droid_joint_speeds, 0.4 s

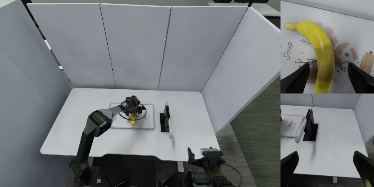R joints 3 1 -29 0 65 -4, 103 -299 234, 84 5 -53, 8 -100 4, 100. L joints -35 124 -95 14 56 -57, 404 67 51, 23 7 -97, 25 -97 -2, 69. Camera -127 -16 912, 65 4 -76, 7 -100 0

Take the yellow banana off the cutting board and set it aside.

[0.00, 0.00, 0.00, 0.00, 0.00, 0.00, 0.00, 0.03, 0.07, 0.00, 0.01, -0.07, -0.03, 0.38]
